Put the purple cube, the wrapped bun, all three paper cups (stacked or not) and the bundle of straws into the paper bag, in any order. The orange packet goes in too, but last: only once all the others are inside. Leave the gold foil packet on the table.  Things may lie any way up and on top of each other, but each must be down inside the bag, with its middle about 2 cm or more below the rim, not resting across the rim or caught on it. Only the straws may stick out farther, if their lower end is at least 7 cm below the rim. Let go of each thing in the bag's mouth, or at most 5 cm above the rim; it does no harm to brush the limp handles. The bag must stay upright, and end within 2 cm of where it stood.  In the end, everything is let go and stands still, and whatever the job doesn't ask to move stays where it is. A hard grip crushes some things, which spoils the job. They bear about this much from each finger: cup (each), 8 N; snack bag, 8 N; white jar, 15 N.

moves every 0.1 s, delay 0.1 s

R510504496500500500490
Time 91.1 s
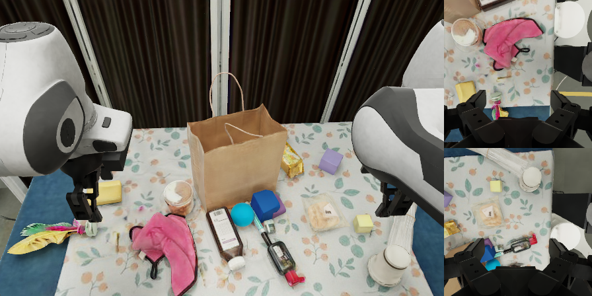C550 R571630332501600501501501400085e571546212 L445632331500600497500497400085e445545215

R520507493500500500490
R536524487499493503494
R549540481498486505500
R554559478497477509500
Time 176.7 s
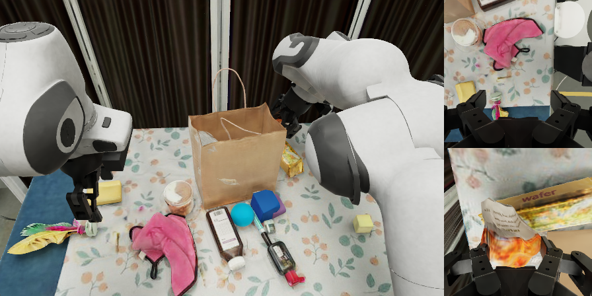C550 R540682422456590494519503402060e556576317 L445632331500600497500497400085e445545215

R512393495496499499490
R513394493496499499490
R511400489496499498490
R509407487495500497490
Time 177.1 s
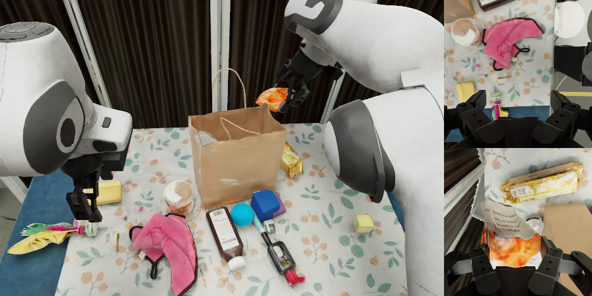C550 R541653425455589494521504402060e560568312 L445632331500600497500497400085e445545215

R500424478495500497490
R492439470495500497490
R478460454495500496490
R465475439495500496490
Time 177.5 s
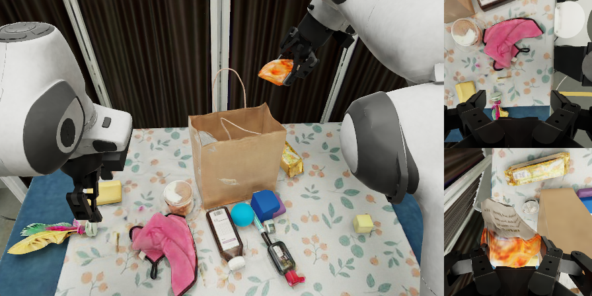C550 R540631423455589494522505403060e561562307 L445632331500600497500497400085e445545215

R453489423495500497490
R447498414496500497490
R451502412496501498490
R457504414497501498490
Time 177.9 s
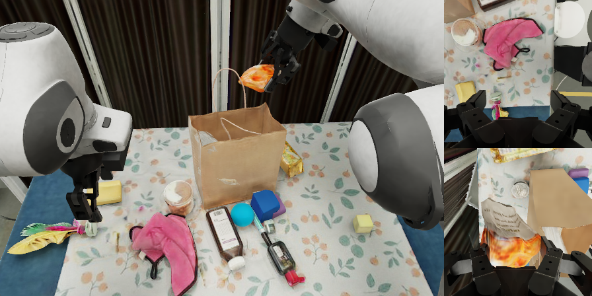C550 R525628409456590492524503403060e559553296 L445632331500600497500497400085e445545215

R471503426497502498490
R482502437498502498490
R495500454498502498490
R504498467498502498490
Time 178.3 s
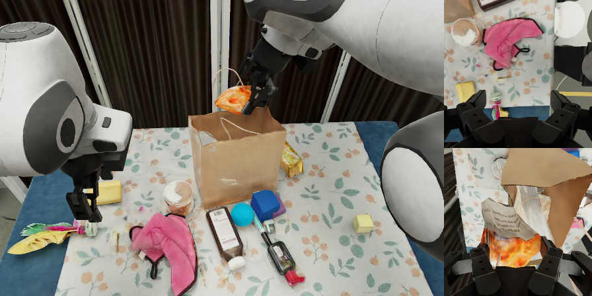C550 R512630393456589491525502403060e559546284 L445632331500600497500497400085e445545215

R509497476498502498490
R510497481498502497490
R509497483498502497490
R509497483498502497490
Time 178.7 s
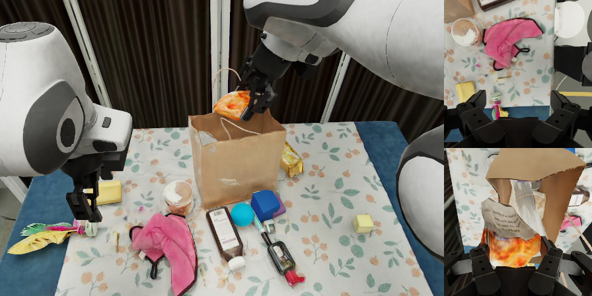C550 R512630390456589490524502403060e560544281 L445632331500600497500497400085e445545215

R506496485
R504496489
R501497493
R499499497
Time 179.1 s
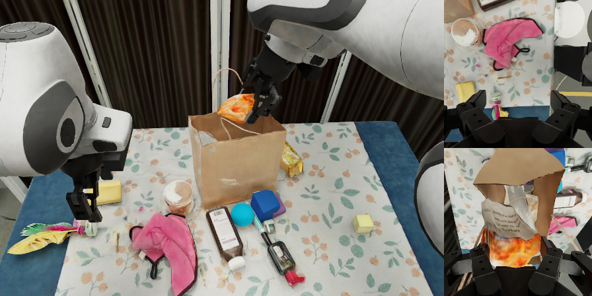C550 R514629387457590490523500403060e562543278 L445632331500600497500497400085e445545215

R499501500
R499503503
R500503504
R500502504
